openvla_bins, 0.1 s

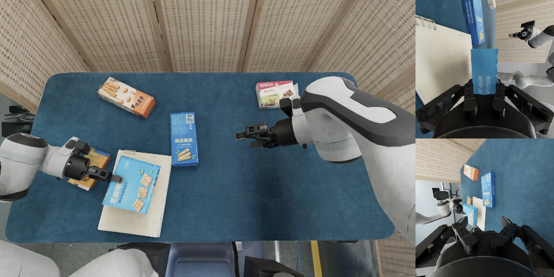R 115 8 700, -79 20 58, 62 29 73, 85. L -294 138 763, 92 34 20, 30 -27 -92, 45. Camera 873, 1 -35 -94

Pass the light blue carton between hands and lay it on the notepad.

128 128 128 128 128 128 254 128 129 131 129 127 129 134
